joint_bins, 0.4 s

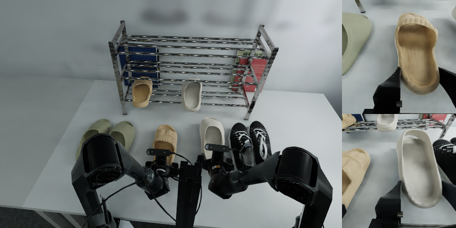R joints 64 109 -40 83 -51 -29, 294 -69 57, 83 -3 -56, -4 -100 0, 83. L joints -62 98 -25 -85 -44 28, 253 136 39, 74 3 -67, 3 -100 0, 76. Camera -197 63 806, 69 6 -72, 9 -100 0

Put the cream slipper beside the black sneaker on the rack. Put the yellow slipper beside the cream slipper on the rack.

122 127 123 129 131 119 106 143 121 131 151 135 127 89
